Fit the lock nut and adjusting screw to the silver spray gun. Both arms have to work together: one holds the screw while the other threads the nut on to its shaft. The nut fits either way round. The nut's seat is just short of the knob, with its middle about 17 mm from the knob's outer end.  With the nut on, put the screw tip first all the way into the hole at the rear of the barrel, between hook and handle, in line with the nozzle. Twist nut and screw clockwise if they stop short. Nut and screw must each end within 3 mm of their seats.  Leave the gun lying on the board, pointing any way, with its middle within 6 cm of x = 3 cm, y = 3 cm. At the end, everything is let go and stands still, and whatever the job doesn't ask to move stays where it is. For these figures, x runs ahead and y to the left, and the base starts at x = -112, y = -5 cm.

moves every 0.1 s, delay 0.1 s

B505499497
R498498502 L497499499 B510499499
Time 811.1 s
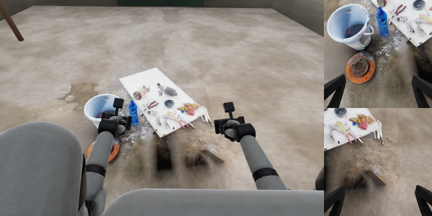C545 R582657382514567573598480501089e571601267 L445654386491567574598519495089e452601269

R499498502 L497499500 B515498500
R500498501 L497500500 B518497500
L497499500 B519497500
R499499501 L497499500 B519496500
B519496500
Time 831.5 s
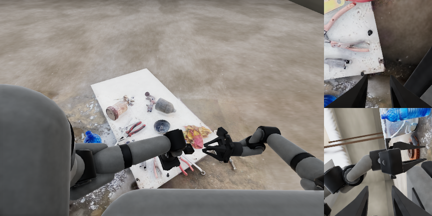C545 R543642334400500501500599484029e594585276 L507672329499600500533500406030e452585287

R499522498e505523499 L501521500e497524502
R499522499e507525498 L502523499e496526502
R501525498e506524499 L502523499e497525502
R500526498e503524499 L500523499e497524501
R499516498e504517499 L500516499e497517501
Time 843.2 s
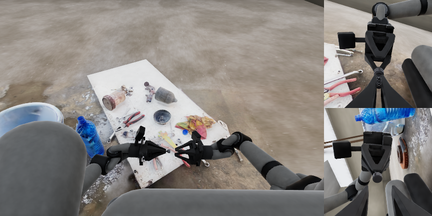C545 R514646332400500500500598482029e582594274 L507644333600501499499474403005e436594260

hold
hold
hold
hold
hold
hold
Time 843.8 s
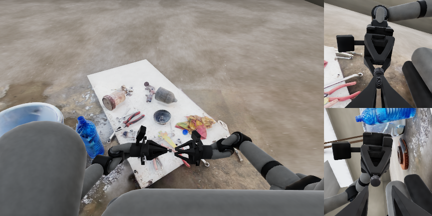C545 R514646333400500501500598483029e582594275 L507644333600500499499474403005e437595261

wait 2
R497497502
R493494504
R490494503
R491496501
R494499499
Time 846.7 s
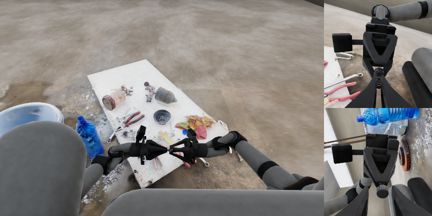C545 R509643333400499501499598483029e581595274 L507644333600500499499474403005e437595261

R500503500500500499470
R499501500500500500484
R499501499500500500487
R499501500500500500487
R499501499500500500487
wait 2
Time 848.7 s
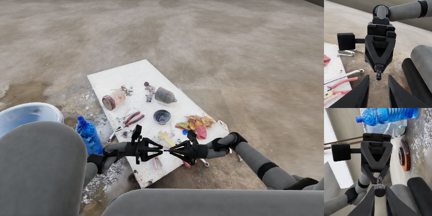C545 R508643335400499502499600493014e583595272 L496644335599515504508472404025e429588260

R502503497527500499490 L470514496494495530500
R504508494525500499490 L471520494493496531500
R503508493525499499490 L473524493493496530500
R502505495526499499490 L474524496494495530500
R502504496526499499490 L476524496494495530500
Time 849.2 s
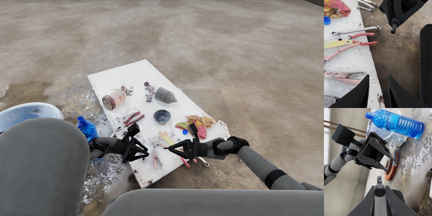C545 R509643335400499503500593536014e586596266 L485653333581558508530471409025e418575260

R502505495526499499490 L477524496495495530500
R501506494525499499490 L478523498495495530500
R500505493525499500490 L480524497495495529500
R501505494526499500490 L485523500495495528500
R501504495526499499490 L489524500495495528500
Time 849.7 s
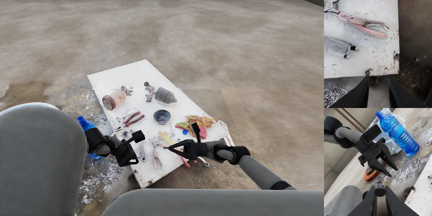C545 R508643334400499502501566575014e587598260 L473666331539592505551483416025e421573266

R500504495526499499490 L493526502495495528500
R501503497526499500490 L496528502495495528500
R501503498526499500490 L503526503497497518500
R500505496526499499490 L507524503499499509500
R499505496515499499490 L501514502500500504500
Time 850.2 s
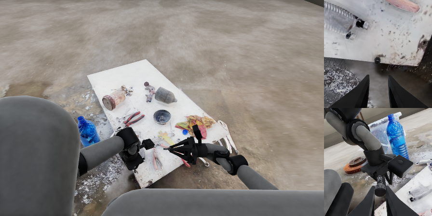C545 R509643334400499502501524597014e584601256 L470679332502600500561499421025e433582274

R499505497503499499490 L500506500
R501505497
R501504498
R501504497
R501505497
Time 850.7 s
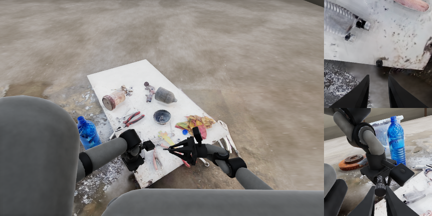C545 R508643333400499502502521598014e583602256 L470680331501600500561499421025e435583275

R501504498
R500503499
R501502499
R501502499
hold
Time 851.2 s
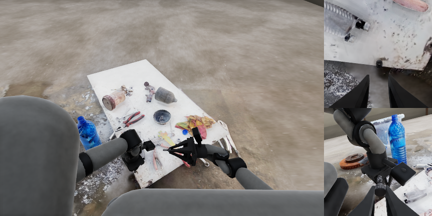C545 R508644333400500501501521598014e583602256 L470680331501600500561500420025e435584275

hold
L500509499
L499516498
L499517498
L500515497
L501512498
L501511499
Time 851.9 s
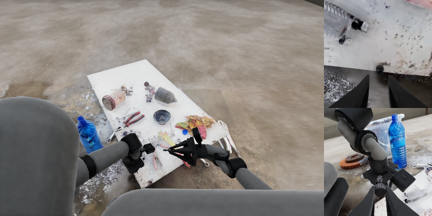C545 R508644333400500501501521598014e583602256 L469686331500600500560500420025e438585275

L501510499
L500508500
L500507500
L499508500
L500507499
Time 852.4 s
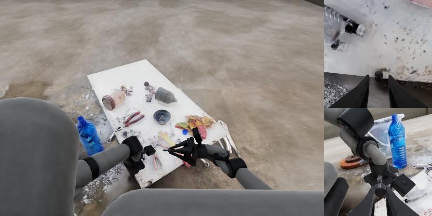C545 R508644333400500501501521598014e583602256 L470690331499600500560500420025e439587276

L500505499
L500503501
L499502501
hold
hold
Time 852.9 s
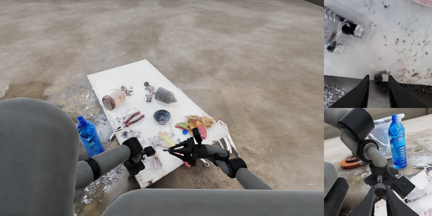C545 R508644333400500501501521598014e583602256 L469690331499600500560500420025e440587276

hold
hold
hold
hold
L500501499500500500475
L499501499500500500474
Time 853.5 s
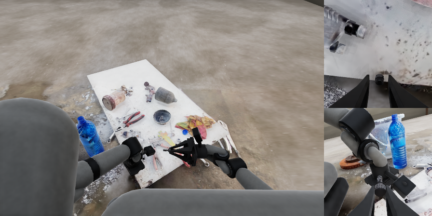C545 R508644333400500501501521598014e583602256 L470690331500600500560500420012e440587275

L500501499500500500487
L500501499500500500490
L500501499500500500490
L500502499500500500490
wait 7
L501487499497497496490
L501473499495495492490
L498466502490490485490
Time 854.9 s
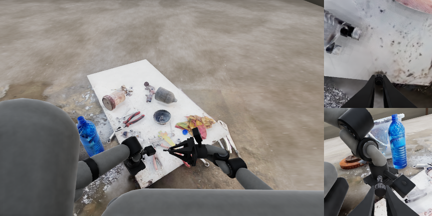C545 R508644333400500501501521598014e583602256 L473687329507600496562493422011e437586275

L493466506488486481490
L496467507487485479490
L502469503486486478490
L506470503486486477490
L505470505487486478490
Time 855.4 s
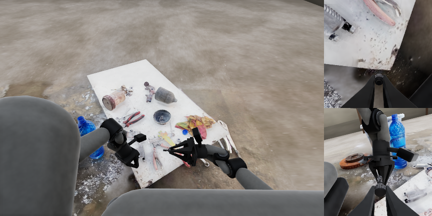C545 R508644333400500501501521598014e583602256 L474671330547586479567450446011e431580275

L507470505487486478490
L511470505486486478490
L511470506486486477490
L512470507486486477490
L517470507486486477490
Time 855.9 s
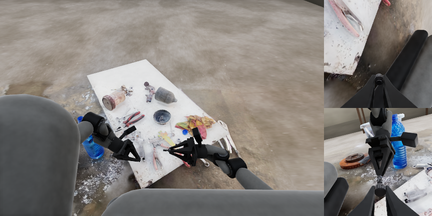C545 R508644333400500501501521598014e583602256 L479658331581554478550416477011e430579277

L518471507486486477490
L521473507486486476490
L523476506485486476490
L528483503485486476490
L530488502485486476490
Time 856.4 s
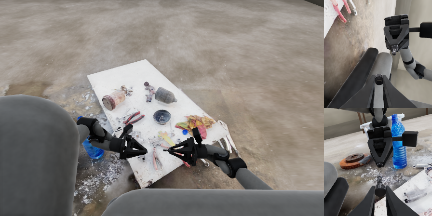C545 R508644333400500501501521598014e583602256 L488646333599514492515401508011e434582278

L530494501491491485490
L530497501497497494490
L518495503e504502503
L507493505e500496506
L499496505
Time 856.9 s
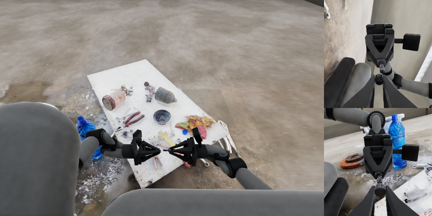C545 R508644333400500501501521598014e583602256 L500644332600498499499402517011e439588276

L496499504
L497499503
L498499503
L498499503
L499499502
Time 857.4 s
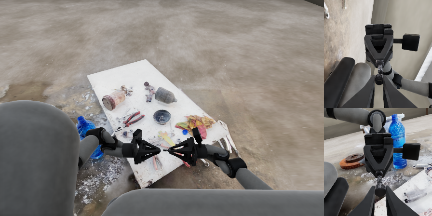C545 R508644333400500501501521598014e583602256 L499644333600499499500401517011e439587277

hold
hold
hold
L503500499
L505500499
L506500499
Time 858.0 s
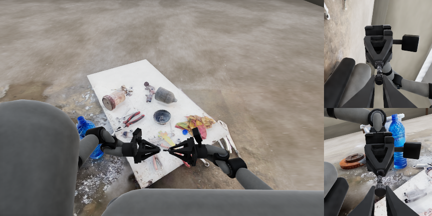C545 R508644333400500501501521598014e583602256 L499644334600500499500401516011e439587277

L507501499
L508501499
L508500500e501498503
L509499500e501498504
L507501500
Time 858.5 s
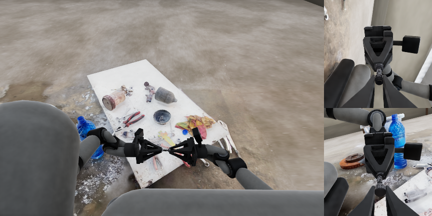C545 R508644333400500501501521598014e583602256 L503644333600499499499402517011e439588277

L506501501
L507500501
L508500501
L509499501
L507499501
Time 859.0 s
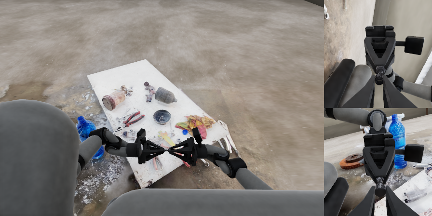C545 R509644333400500501501521598014e583602256 L504644333600501499501402517011e439587277

L505500500e501499502
L504500500
L503500500
hold
hold
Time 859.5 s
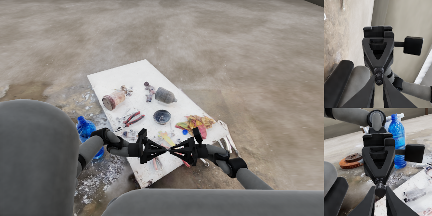C545 R509644333400500501501521598014e583602256 L505644333600500500500401517011e440588277

hold
L504501500
L507501500
R500501500494500500490 L507501500512500500490
R500501500488500500490 L505501500525501500490
R499501499486500501490 L501501498531501499490
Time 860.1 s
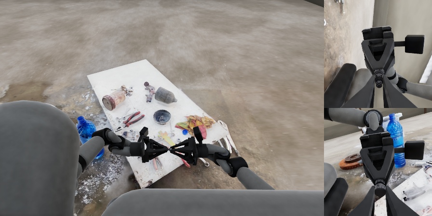C545 R510644334400500502502529596014e584601256 L507644334600501500501400500011e438588275

R497500497485499501490 L499502496530501499490
R497500497485499501490 L500502496530501500490
R498500498485499500490 L500502497530502500490
R498499499485499500490 L500502497530502500490
R498499499486499500490 L500501498531501500490
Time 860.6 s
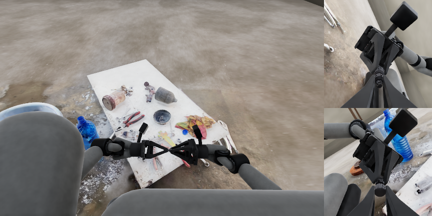C545 R510645333400500502502553585014e586600257 L507645334600501498500415448011e435591266

R498498499486499501490 L500500498531501500490
R497499498485499501490 L500502497530501500490
R498499498485500501490 L500502498530501500490
R498500498485500500490 L500503499530501500490
R499500500492500500490 L501502499517501500490
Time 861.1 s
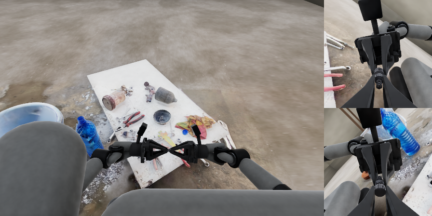C545 R509645333400499502501573568014e587598260 L507644333600501497498456410011e436595260

L501502499505500500490
L497502499
L493502500
L492501500
L492501501
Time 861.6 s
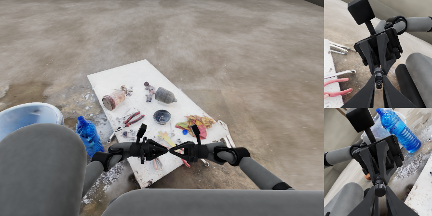C545 R509644333400499501500574567014e588598260 L507644333600500497498459409011e437596259

L493502501
L493502501
L494502501
L494502501
L494502501
L494502501
L495502502
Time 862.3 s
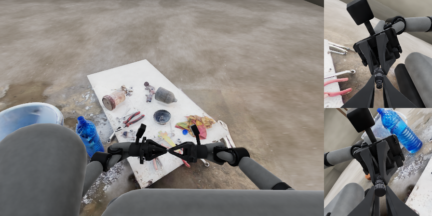C545 R508644332400499501500574567014e587598260 L506644333600500496497460409011e437596259

L496502502
L497502501
L497502501
L497502502
L498502502
L498502501
L498502502
L498502502
L498502502
L498502502
L498502502
L498502502500500500516
L498502502500499500516
L498502502500499501514
L506499497
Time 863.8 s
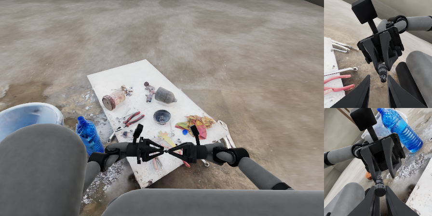C545 R508644332400499501500575567014e587598260 L503645334600502499499460409025e437596259

L506498497
L504501497
L502501498
L487501499498499501519
L471501500497498502519
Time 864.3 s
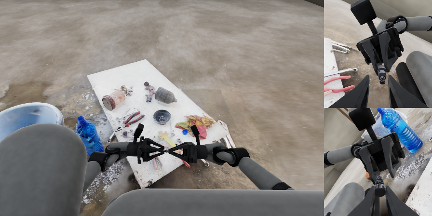C545 R508644332400499501500575567014e588598260 L503644333600501498498460408033e434594258

L465505503492491510512
L467507507488485516500
R503498503508501497490 L474510510487483519500
R505495506516502495490 L475514513486483519500
R506494508521502493490 L480514518486484519500
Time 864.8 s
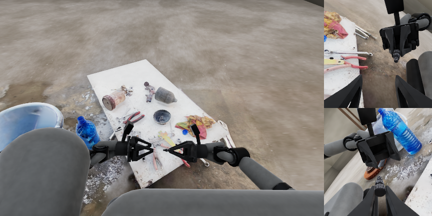C545 R509642334400501502502566575014e589597259 L489647339594527519531447421044e425587255

R506497506520502492490 L484513522487484518500
R506498504519503492490 L487511525488483518500
R507497505520503493490 L490510525488483518500
R506497506520503493490 L493511523487484517500
R505497506520503493490 L495510524487484516500
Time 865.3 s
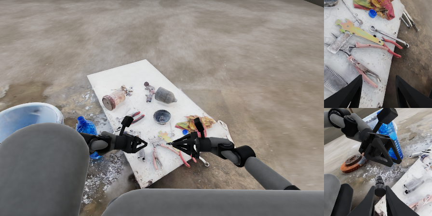C545 R512638338401511509512535593014e592597256 L481656349570563534570449450044e425585260

R505496506520503493490 L494509526488484517500
R506496506520503493490 L492511525488483517500
R506496506520503493490 L495511525488483516500
R506496507520503493490 L496511525487483516500
R506495507520503493490 L495512525488483516500
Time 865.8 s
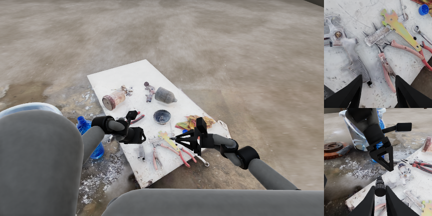C545 R515635342403518519519498598014e593597253 L476663360534588532594469486044e441591272

R506495507520503493490 L497512525488483516500e571520531
R505494506520503494490 L500518517487483516500e590520528
R505494506520503494490 L508525508486482516500
R505494507520503494490 L521529497489489508500
R504493507520503494490 L518523500494495504500
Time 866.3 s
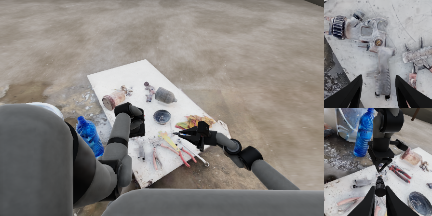C545 R519632346407521530520461590014e593597251 L475674365501599516599496516044e470594287

R502496505512502497490 L499509506499497503500
R499499501504501500490 L496500506
R498500500 L499499503
L498500502e505502499
R499502500
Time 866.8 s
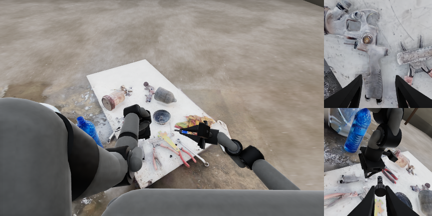C545 R519630347408520533520452585014e592598251 L473676368497599515598501519044e475590291

R499502500
L502501499
L501502499
L500502499
hold
